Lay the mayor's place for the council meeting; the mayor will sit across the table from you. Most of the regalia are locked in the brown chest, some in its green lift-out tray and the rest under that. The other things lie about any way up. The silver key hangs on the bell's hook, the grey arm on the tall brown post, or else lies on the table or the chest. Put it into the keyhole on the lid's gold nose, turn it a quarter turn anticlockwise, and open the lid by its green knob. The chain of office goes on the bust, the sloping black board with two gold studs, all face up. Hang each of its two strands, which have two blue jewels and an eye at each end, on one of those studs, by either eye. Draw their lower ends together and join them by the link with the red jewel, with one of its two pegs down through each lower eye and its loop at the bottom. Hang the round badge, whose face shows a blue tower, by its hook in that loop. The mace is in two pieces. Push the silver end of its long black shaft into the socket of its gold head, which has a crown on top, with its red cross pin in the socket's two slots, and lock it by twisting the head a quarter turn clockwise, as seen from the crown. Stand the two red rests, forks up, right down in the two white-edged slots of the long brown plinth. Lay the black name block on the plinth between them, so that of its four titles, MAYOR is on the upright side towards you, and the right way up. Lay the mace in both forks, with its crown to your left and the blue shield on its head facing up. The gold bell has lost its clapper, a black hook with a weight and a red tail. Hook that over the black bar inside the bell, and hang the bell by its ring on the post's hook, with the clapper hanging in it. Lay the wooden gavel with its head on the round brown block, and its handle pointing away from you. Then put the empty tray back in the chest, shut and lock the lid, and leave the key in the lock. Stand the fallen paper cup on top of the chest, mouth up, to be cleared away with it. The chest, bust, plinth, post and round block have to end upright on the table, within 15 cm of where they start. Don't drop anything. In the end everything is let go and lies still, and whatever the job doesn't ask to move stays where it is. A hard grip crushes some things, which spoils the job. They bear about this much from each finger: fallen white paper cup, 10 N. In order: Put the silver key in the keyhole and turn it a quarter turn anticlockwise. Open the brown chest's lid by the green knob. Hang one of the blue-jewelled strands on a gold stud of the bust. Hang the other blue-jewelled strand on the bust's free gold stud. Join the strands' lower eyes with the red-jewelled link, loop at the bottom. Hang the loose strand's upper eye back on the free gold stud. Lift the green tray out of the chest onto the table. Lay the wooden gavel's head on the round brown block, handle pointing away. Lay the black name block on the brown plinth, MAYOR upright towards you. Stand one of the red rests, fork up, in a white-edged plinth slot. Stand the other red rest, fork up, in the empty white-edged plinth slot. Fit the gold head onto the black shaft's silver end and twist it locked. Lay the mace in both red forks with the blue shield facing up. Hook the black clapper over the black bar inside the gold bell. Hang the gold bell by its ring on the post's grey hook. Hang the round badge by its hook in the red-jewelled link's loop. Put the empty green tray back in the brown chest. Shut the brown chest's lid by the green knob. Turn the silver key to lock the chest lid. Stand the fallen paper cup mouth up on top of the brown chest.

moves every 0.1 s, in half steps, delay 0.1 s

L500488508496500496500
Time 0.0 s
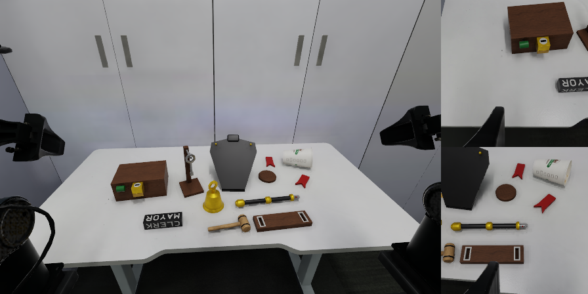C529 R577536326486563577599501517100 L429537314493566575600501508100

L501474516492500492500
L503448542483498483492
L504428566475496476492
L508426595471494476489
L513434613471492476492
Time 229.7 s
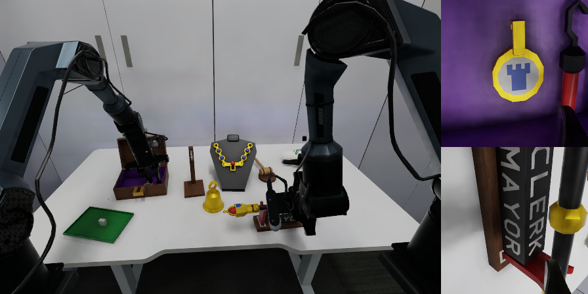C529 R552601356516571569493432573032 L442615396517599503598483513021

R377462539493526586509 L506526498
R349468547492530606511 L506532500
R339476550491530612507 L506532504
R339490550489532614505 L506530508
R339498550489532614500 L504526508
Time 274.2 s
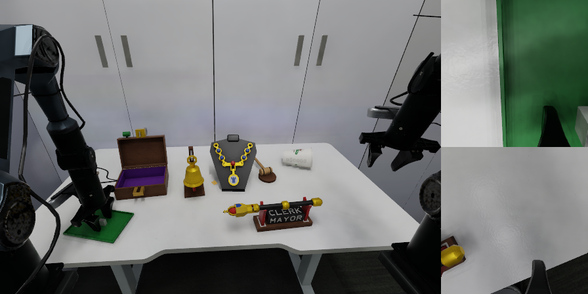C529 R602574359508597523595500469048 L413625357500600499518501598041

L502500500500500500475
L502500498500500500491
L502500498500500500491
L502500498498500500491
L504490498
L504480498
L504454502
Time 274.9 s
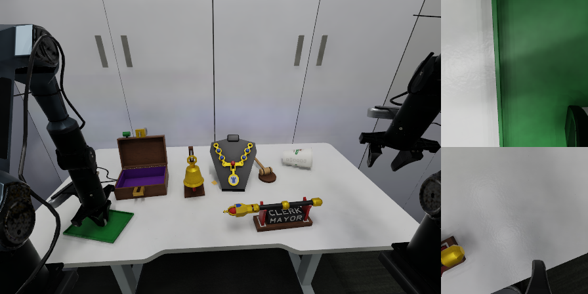C529 R602574359508597523595500469048 L412625358500600500518500598010

L504428504500498500491
L514406539498490498491
L522398571496484496491
L538404606494476494491
L547414623496472494491
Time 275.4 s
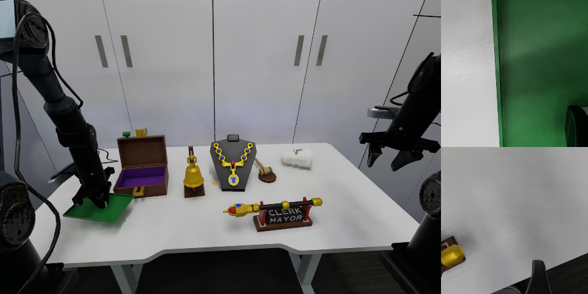C529 R602574359508597523595500469048 L413611366500600499513501599010

L565432624494468492491
L577450619490466491491
L592474604487466489491
L603486594485468489491
L576516561489478491491
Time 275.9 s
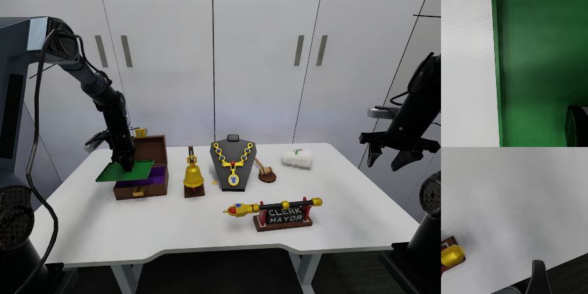C529 R602574359508597523595500469048 L426600395504600497492503600010

L546540529492486496491
L520554507494494498491
L506556502496496498491
L502532508
L503508510
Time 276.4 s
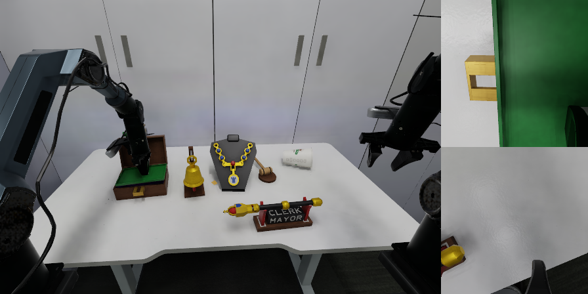C529 R602574359508597523595500469048 L433610400506600492485509598010

L504494508
L504490508
L504490506
L504490506
L504492504
L502492504
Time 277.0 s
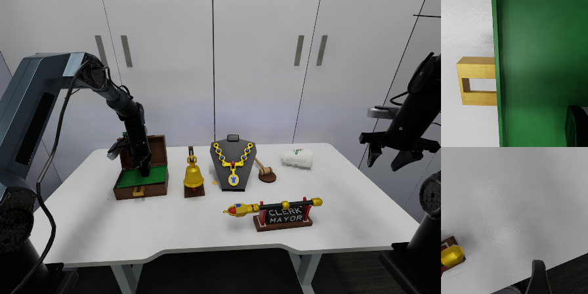C529 R602574359508597523595500469048 L434611400506600492484508598010

L502494504
L500494502
L500494502
L500496500
hold
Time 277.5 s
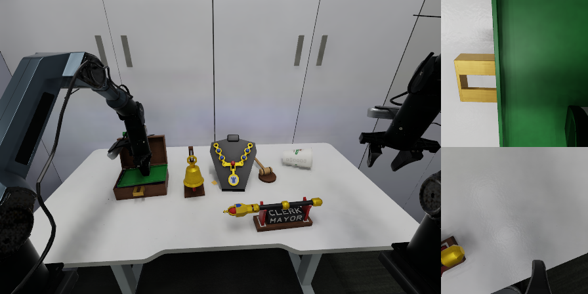C529 R602574359508597523595500469048 L434611401507600493484508598010

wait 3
L496502498
L490502495
L488504495
L486504495
L486504495
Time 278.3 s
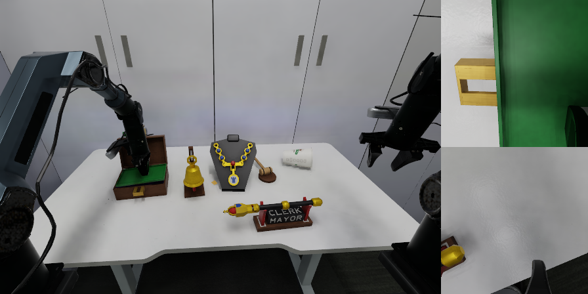C529 R602574359508597523595500469048 L433611401507600493484508598010

L486504495
L492506498
L496508498
L500510498
L504512498500500502491
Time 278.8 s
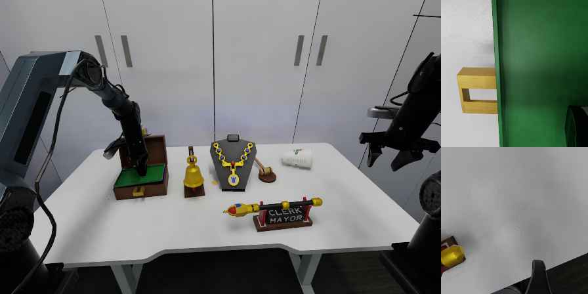C529 R602574359508597523595500469048 L431611400507600493484508598010

L504514498498500504491
L502514496498500506491
L500516496498500508491
L502518496497502510491
L500518496498502508491
L498516496498502508491
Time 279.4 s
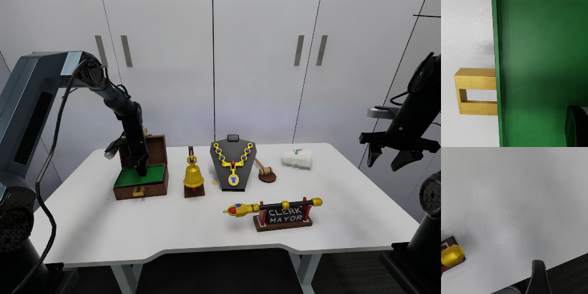C529 R602574359508597523595500469048 L431611401504600494483507598010

L496512500
L498512504
L500512506
L500512504
L500510502
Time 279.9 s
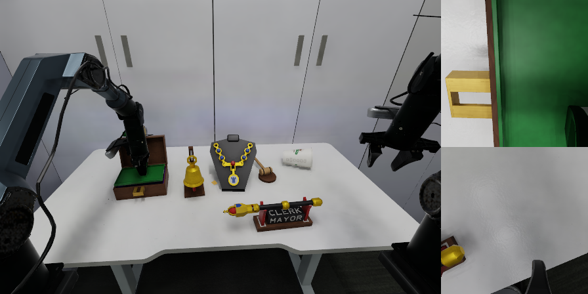C529 R602574359508597523595500469048 L431611402502600495483506598010

L500510500
L500512498
L500512494
L501514490
L503516486
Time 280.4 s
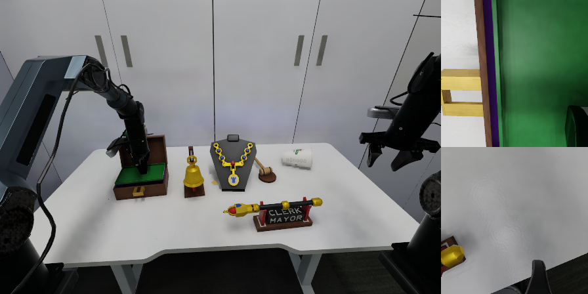C529 R602574359508597523595500469048 L431611404502600495483506598010

L503518486498500502491
L503518486502500502491
L503516488504500502491
L503516488504500502491
L503516488504500502491
L503516488
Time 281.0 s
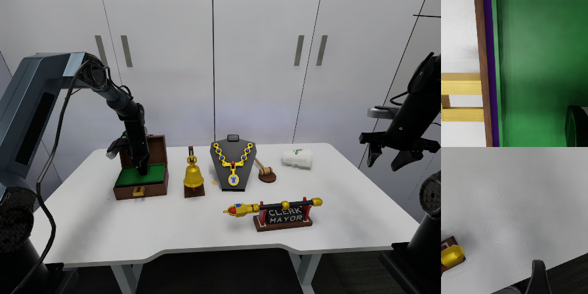C529 R602574359508597523595500469048 L431612403501600498483502599010

L503514488502500502491
L503512490502500502491
L505512490
L505510490
L505510490
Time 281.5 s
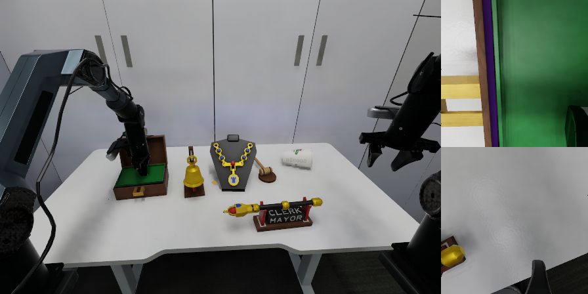C529 R602574359508597523595500469048 L431612403500600501483499599010

L505510490
L503508490
L502508492
L502508492
L502506492
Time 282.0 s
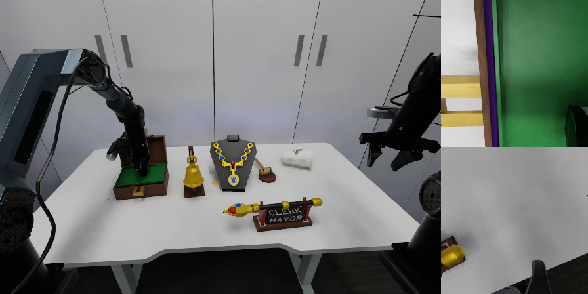C529 R602574359508597523595500469048 L431612403500600502483498599010

L503498490496502498491
L503490490494502498491
L505468486490502493491
L507446484489502491491
L509428489489502489491
L508412500493498490491
L501448516500498492491
L496490526506498494491
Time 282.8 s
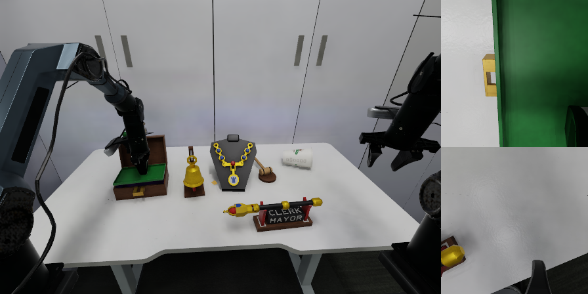C529 R602574359508597523595500469048 L434606397504599490484510598010

L492522528508498496491
L492538530508498496491
L492524528508498498491
L490502527508498498491
L490490527510498499491
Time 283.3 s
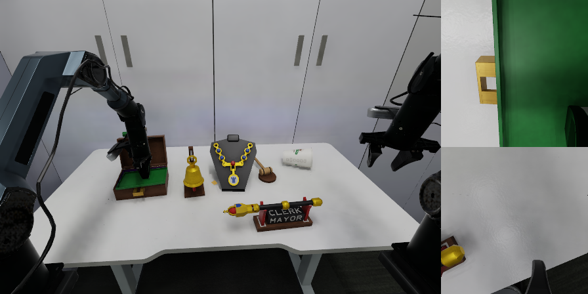C529 R602574359508597523595500469048 L434612397506599489485512598010

L490490525508498498491
L490490525508498498491
L491488523508498498491
L493490520506498498491
L495492514
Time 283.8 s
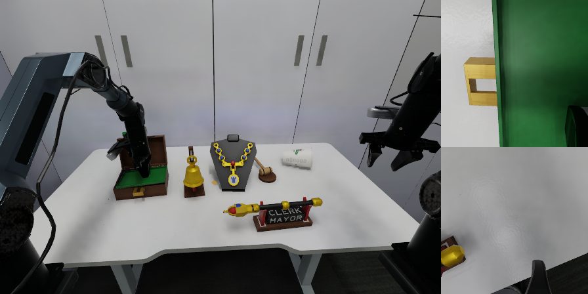C529 R602574359508597523595500469048 L434611399506599491484510598010

L500492508
L500496504
hold
hold
hold
hold
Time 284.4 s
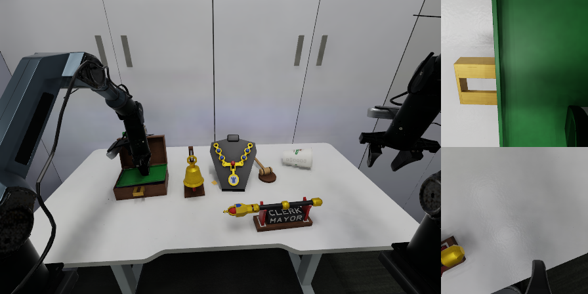C529 R602574359508597523595500469048 L433611401507600493484508598010

hold
L498500498
L494500498
L490502497
L488502495
L488504495
L490504493500498502491
L494506494
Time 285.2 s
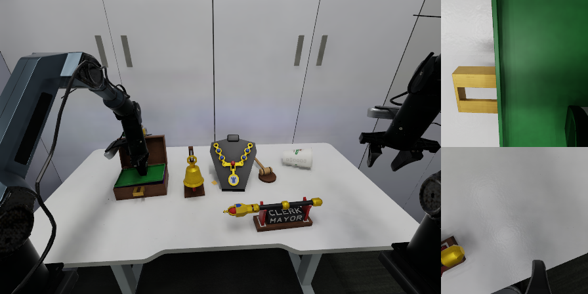C529 R602574359508597523595500469048 L432611401507600493484508598010

L496508494
L500508496
L504508494498500504491
L504510494
L500512494498500506491
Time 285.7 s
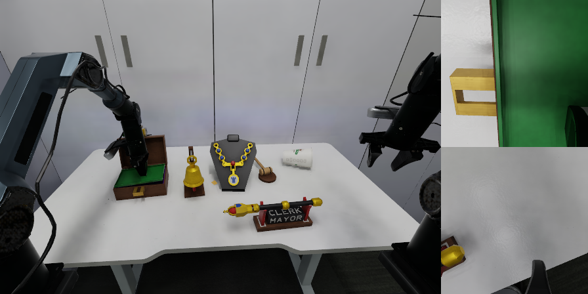C529 R602574359508597523595500469048 L431611401507600494484507598010

L502512494498502508491
L502514494497502510491
L498512494498500508491
L496510496498500508491
L496506500
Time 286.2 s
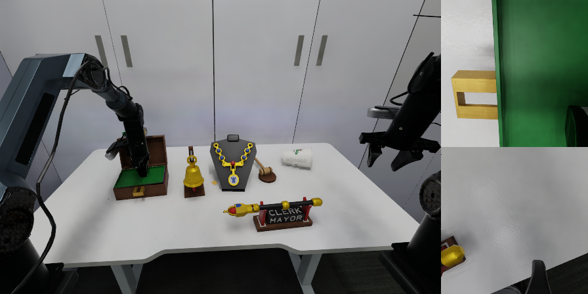C529 R602574359508597523595500469048 L431612401503600493483507598010

L496506502
L496504504
L498504502
L498504500
L498506504
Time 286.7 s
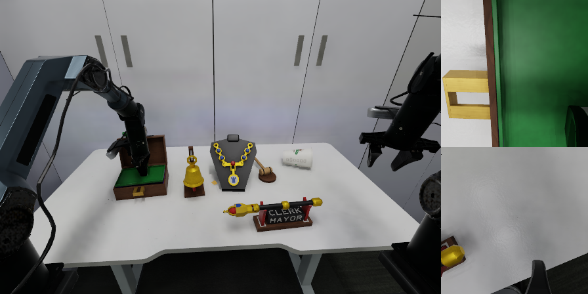C529 R602574359508597523595500469048 L431612402502600493483507598010

L498506502
L498506502
L498508498
L500510496502502502491
L500512496504502502491
L500512494506500502491
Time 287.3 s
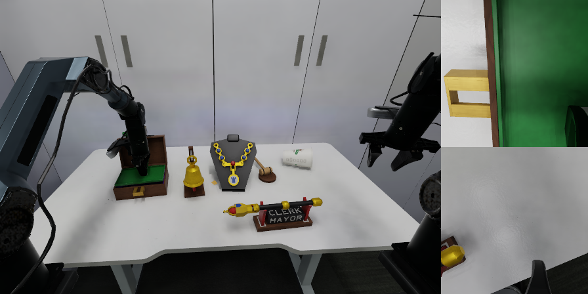C529 R602574359508597523595500469048 L431612402502600492483508598010

L500512494506500502491
L500512494506500502491
L500508494506500504491
L502508494508500502491
L502506494506500502491
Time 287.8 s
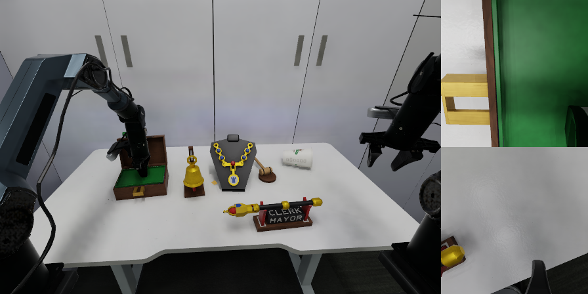C529 R602574359508597523595500469048 L431613402501600497483503598010

L502502496
L502502496
L502502496
L502502496
L502502496
L502502496
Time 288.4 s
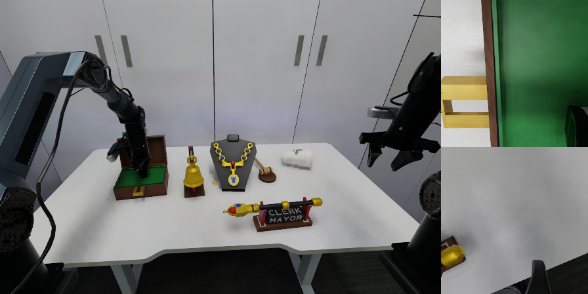C529 R602574359508597523595500469048 L431614402500600499483501599010

L500502496
L500500496
L502500496
L502502496
hold
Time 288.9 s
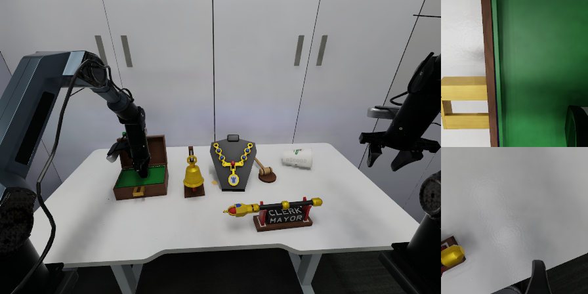C529 R602574359508597523595500469048 L431614402500600500483500599010

L500500498500502500529
L500500498500502500529
L500500498502500500520
hold
hold
hold
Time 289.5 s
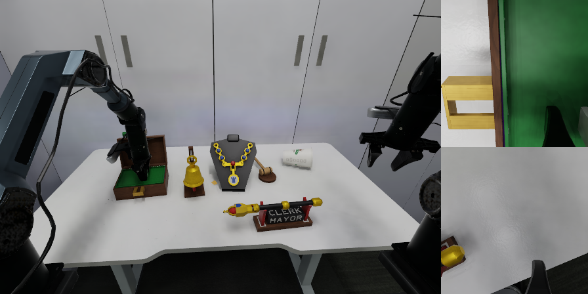C529 R602574359508597523595500469048 L432614401500600499483501599037

hold
L498488502
L498480502
L498452500
L500430500
L493412488512524501500
L489404477526546502500
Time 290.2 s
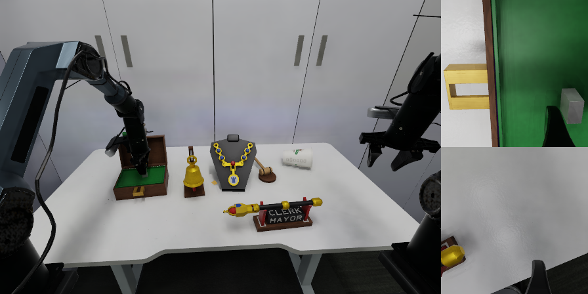C529 R602574359508597523595500469048 L431606402500600503484497599037

L483408483541570511500
L480412501555582515500
L473426520561584526500
L470436532562584534500
L467448542561580546500
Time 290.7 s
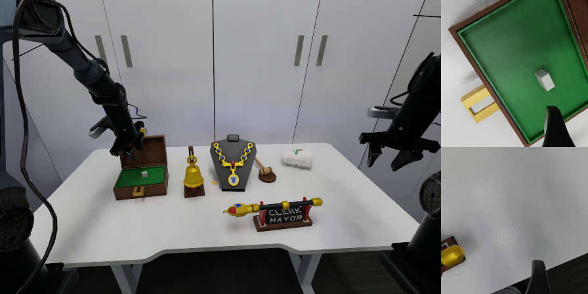C529 R602574359508597523595500469048 L429590399500596528529473592037

L463454546561576554500
L469464546555564553500
L472472538541546547500
L462472540543542557500
L449474551544540571500
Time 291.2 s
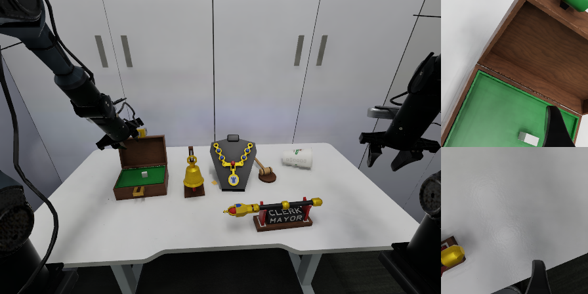C529 R602574359508597523595500469048 L423583406497578562578463550037

L442478563547544583500
L446492571538532572500
L454504573529522556500
L471504552516510531500
L484500531509504515500
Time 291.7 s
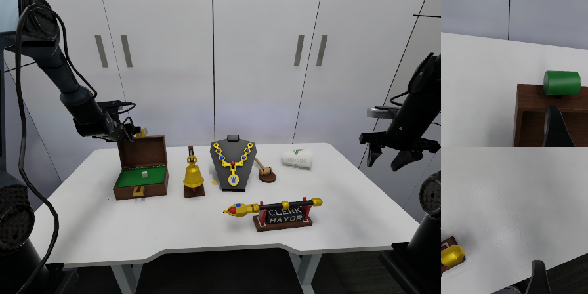C529 R602574359508597523595500469048 L414580419487553584598496518037

L491498513504500506500
L491498510
L492500508
L494500508
L494500506
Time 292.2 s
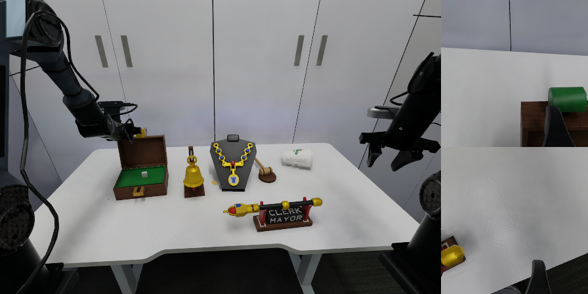C529 R602574359508597523595500469048 L413580421486551585599500516037

L494500504
L496498502
hold
hold
hold
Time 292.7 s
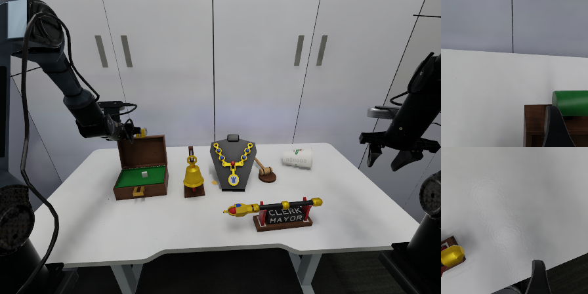C529 R602574359508597523595500469048 L413580421485550585599501517037

hold
L497506510
L493512522
L490516527
L492520526
L499516514
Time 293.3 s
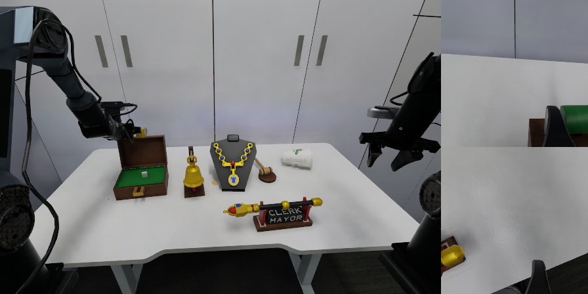C529 R602574359508597523595500469048 L411581425484549586598500518037

L502512504
L504510498496502500463
L504508498498502500463
L502508496498502500477
L502508496498502500477
